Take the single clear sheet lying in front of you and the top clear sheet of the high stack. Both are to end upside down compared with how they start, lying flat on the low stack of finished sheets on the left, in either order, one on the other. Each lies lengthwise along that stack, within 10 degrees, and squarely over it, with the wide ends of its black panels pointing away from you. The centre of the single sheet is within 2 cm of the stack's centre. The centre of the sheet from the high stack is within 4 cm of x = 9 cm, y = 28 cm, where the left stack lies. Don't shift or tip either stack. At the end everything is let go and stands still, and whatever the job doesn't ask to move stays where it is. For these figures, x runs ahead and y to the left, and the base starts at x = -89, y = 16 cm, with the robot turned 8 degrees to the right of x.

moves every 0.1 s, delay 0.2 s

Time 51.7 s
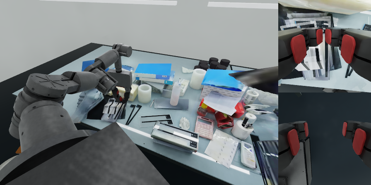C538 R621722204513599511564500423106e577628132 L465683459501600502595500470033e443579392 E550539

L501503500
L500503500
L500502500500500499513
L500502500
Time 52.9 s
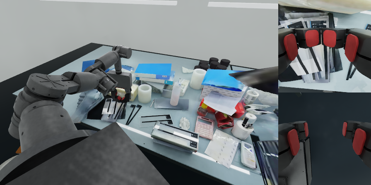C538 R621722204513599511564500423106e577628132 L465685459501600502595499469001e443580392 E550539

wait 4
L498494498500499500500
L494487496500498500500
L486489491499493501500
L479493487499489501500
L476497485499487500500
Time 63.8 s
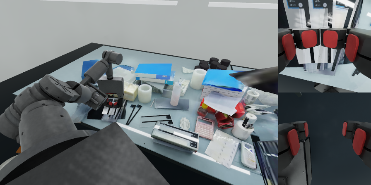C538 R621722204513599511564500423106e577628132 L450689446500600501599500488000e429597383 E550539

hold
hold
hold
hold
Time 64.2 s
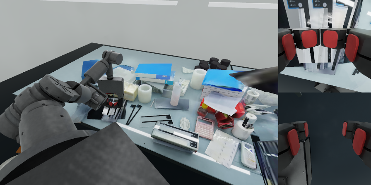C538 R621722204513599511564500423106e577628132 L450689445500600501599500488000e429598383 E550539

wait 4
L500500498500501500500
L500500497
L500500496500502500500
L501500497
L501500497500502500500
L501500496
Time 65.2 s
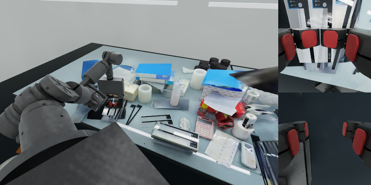C538 R621722204513599511564500423106e577628132 L451689444500600501599500486000e428599383 E550539

L500500496
L501500496500502500500
L501500496
L500500497
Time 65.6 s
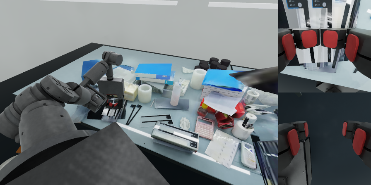C538 R621722204513599511564500423106e577628132 L451689443500600501599500484000e428600382 E550539

L500500497500501500500
L501500497
L501500496500502500500
L501499496
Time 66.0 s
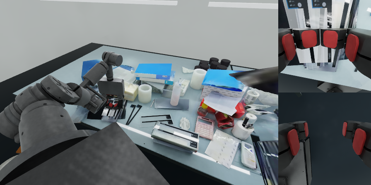C538 R621722204513599511564500423106e577628132 L451689442500600501598500482000e427601381 E550539

L500500496500502500500
L501500497
L501500497
L501500497500501500500
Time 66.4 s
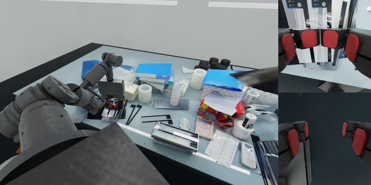C538 R621722204513599511564500423106e577628132 L452689440500600501598500480000e427602380 E550539

L501500497
L501500496500502500500
L500500496
L500500497
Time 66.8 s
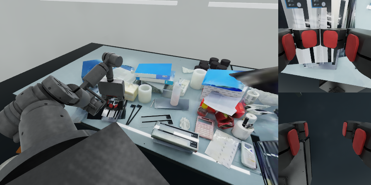C538 R621722204513599511564500423106e577628132 L452689439500600501598500478000e427603380 E550539

L500500497500501500500
L501500497500502500500
L500500500500500500500
L500500500
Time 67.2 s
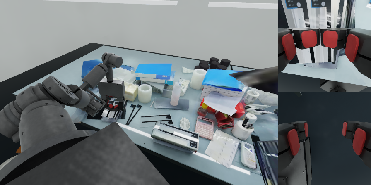C538 R621722204513599511564500423106e577628132 L452689438500600502597500477000e426604379 E550539

hold
hold
hold
L500500498500501500500
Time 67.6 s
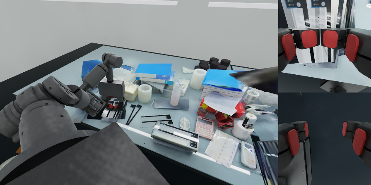C538 R621722204513599511564500423106e577628132 L452689438500600501597500477000e426604379 E550539

L500499497
L500499496499501500500
L500499496
L500499498
L500499498500501500500
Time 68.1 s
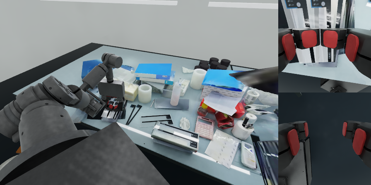C538 R621722204513599511564500423106e577628132 L452689437500600501597500476000e426604378 E550539

L500500497
L500500496500502500500
L500500497
L501500496
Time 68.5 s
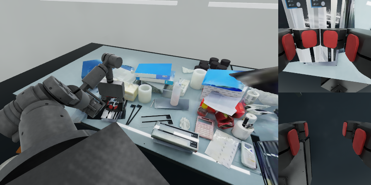C538 R621722204513599511564500423106e577628132 L452689435500600501597500474000e426605378 E550539

L500499496500501500500
L500500496
L500500497500502500500
L500500497
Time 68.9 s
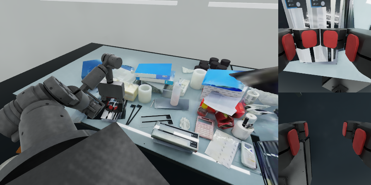C538 R621722204513599511564500423106e577628132 L452689434500600501596500473000e425606377 E550539

L500500496
L500500496500501500500
L500500496
L500500496500502500500
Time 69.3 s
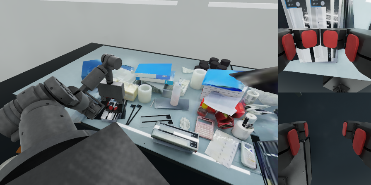C538 R621722204513599511564500423106e577628132 L453689433500600501596500471000e425606377 E550539

L500499497
L500499497
L500500496500501500500
L501500496
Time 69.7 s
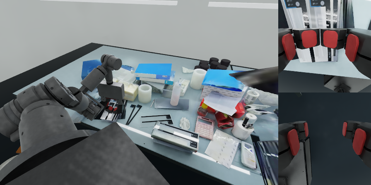C538 R621722204513599511564500423106e577628132 L453689431500600501595500469000e424607376 E550539

L501500496
L500500497500501500500
L499500497
L499499496
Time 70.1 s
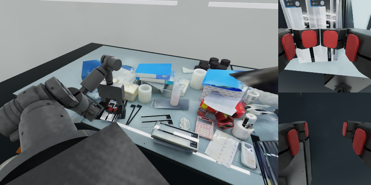C538 R621722204513599511564500423106e577628132 L453689430501600501595500468000e424608375 E550539

L500499496
L500500496500501500500
L500500497
L499500496
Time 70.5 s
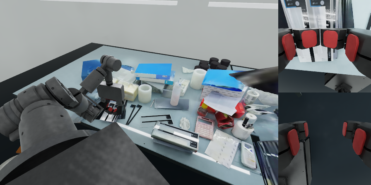C538 R621722204513599511564500423106e577628132 L453689428501600501594500467000e424609374 E550539

L499500496
L499500496
L500500497
L500500497
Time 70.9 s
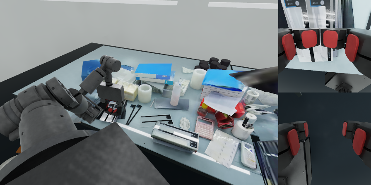C538 R621722204513599511564500423106e577628132 L452689427501600501594500466000e423610373 E550539

L499499497
L499499496
L499500496
L499500496
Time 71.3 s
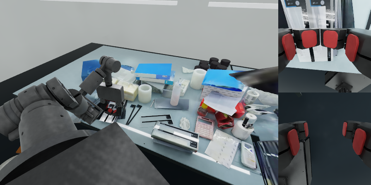C538 R621722204513599511564500423106e577628132 L452689425501600501594500466000e423611372 E550539

L499500496
L499500496
L500500497
L499500497
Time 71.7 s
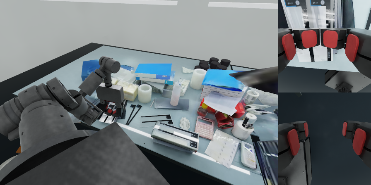C538 R621722204513599511564500423106e577628132 L452689424501600501594500466000e423611371 E550539

L499499497
L499500496
L499500496
L499500497
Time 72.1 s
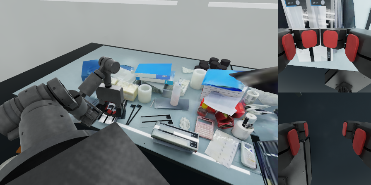C538 R621722204513599511564500423106e577628132 L452689423501600501594500466000e422612371 E550539

L499500497
L500499496
L499499496
L499500497
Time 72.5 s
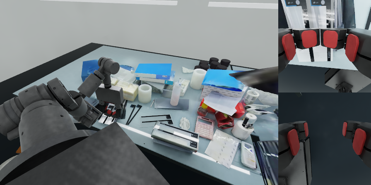C538 R621722204513599511564500423106e577628132 L452689421501600501594500466000e422613370 E550539

L499500497
L499500496
L499500496
L499500496e494498500
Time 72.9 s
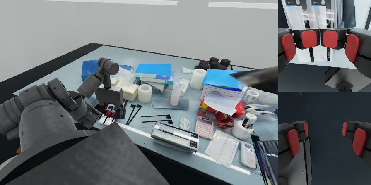C538 R621722204513599511564500423106e577628132 L451689420501600501594500466000e421613369 E550539

L499499497e494498500
L499500496
L499500497
L499500497
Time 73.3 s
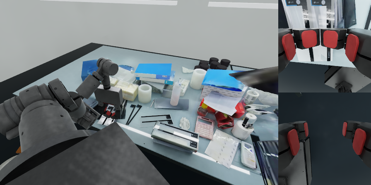C538 R621722204513599511564500423106e577628132 L451689418501600501594500467000e420614368 E550539

L499499496
L499499496
L499500496
L499500497
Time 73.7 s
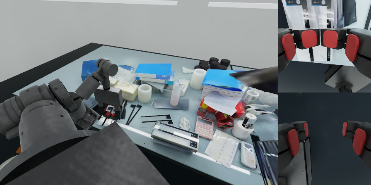C538 R621722204513599511564500423106e577628132 L450689417501600501594500466000e420614367 E550539

L499500497
L499500497
L499500496
L499500496e494498500
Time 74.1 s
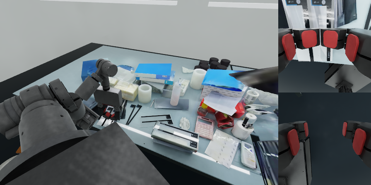C538 R621722204513599511564500423106e577628132 L450689416501600501594500466000e419615367 E550539

L499500497e493498500
L498500497
L498499496
L499499496
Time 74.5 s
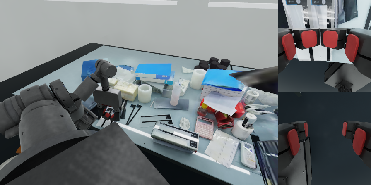C538 R621722204513599511564500423106e577628132 L450689414501600501594500467000e418615366 E550539

L500500500
L500500500
hold
hold
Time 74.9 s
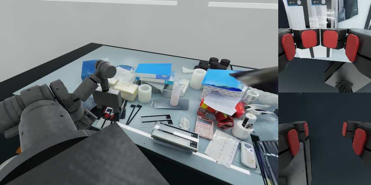C538 R621722204513599511564500423106e577628132 L449689413501600501594500467000e417615365 E550539

hold
L500500499
L499500497
L499499496500499500500
L499499496
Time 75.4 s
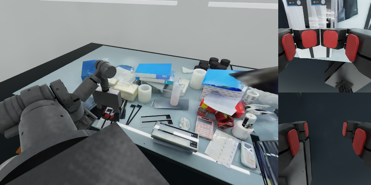C538 R621722204513599511564500423106e577628132 L449689413501600501594500466000e417616365 E550539

L499500497500499500500
L499500497
L500500496500498500500
L499500497
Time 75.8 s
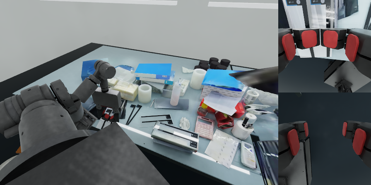C538 R621722204513599511564500423106e577628132 L449689411501600501595499468000e417616364 E550539

L499500497e494498499
L499500497e494498500
L500500498
hold
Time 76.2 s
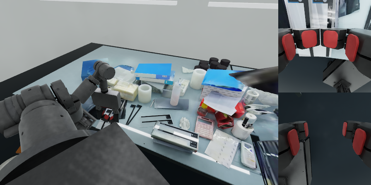C538 R621722204513599511564500423106e577628132 L449689410501600501595500470000e416617363 E550539

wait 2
L500498501
L500496501
L500497502
L501498504
L501499504
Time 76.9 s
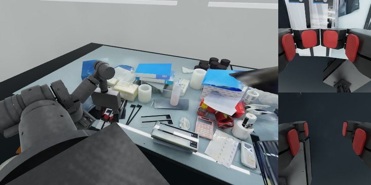C538 R621722204513599511564500423106e577628132 L449688410501600501595500469000e416616364 E550539

L501500503
L501500503
L501499504
L501499503e495495504
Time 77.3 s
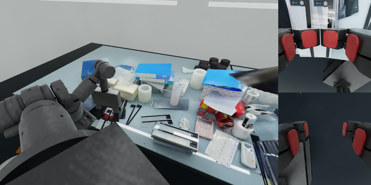C538 R621722204513599511564500423106e577628132 L449688411501600501595500470000e416615365 E550539

L501500502e495495503
L500501502
L500501503
L501500504
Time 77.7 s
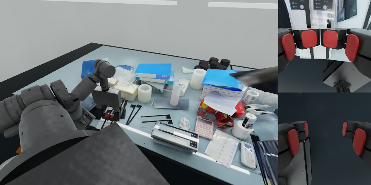C538 R621722204513599511564500423106e577628132 L450688413501600501595499470000e415614366 E550539

L501500504
L501501503
L501501502
hold
